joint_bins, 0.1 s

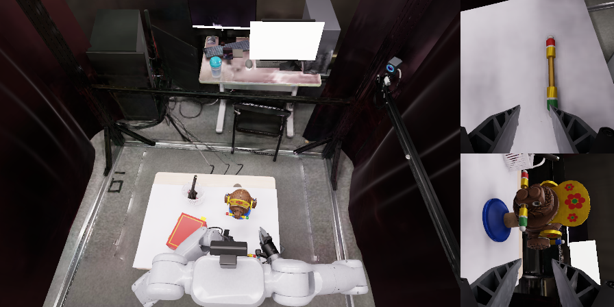R joints -73 -26 -10 -109 -16 32 -58, 281 -148 192, 91 35 -21, 25 -6 97, 32. L joints -83 61 131 -108 38 24 -57, 220 -6 90, 7 -49 -87, -98 12 -14, 32. Camera -105 -16 1518, 54 3 -84, 4 -100 -1

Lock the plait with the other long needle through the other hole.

128 128 128 128 128 128 128 105 128 129 128 129 128 128 127 104
